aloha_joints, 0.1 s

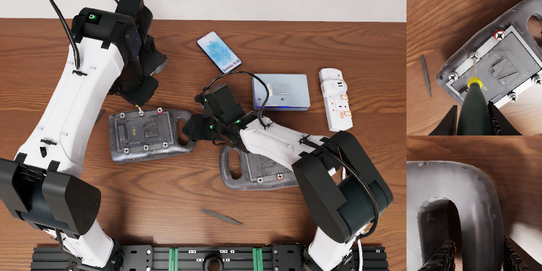R joints 35 113 62 -6 -22 36, 341 55 43, 22 59 -78, 14 -81 -57, 33. L joints -15 109 108 -85 -5 21, 362 183 208, 8 9 -99, -55 -83 -11, 20. Camera 64 34 792, 33 -1 -94, 0 -100 1
[-0.254, 1.900, 1.878, -1.487, -0.093, 0.366, 0.22, 0.609, 1.969, 1.085, -0.100, -0.376, 0.637, 0.37]

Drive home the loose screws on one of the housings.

[-0.254, 1.939, 1.856, -1.480, -0.101, 1.082, 0.00, 0.609, 1.969, 1.085, -0.100, -0.376, 0.637, 0.00]
